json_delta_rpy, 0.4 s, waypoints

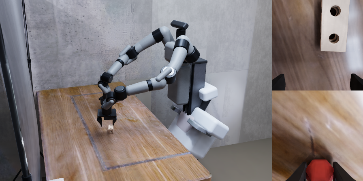R 466 -103 18, -1 0 -100, -68 73 1, 25. L 553 216 74, -7 -25 -97, -97 26 0, 61. Camera 919 1696 836, -32 -88 -34, -94 34 0

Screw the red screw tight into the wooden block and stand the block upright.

{"right": {"position": {"x": 2.6, "y": 1.2, "z": -2.0}, "rotation": {"roll": -0.1, "pitch": -0.7, "yaw": 2.0}, "grip": 0.00}, "left": {"position": {"x": 4.4, "y": 0.5, "z": -2.0}, "rotation": {"roll": 0.0, "pitch": 0.2, "yaw": -0.4}, "grip": 0.69}}
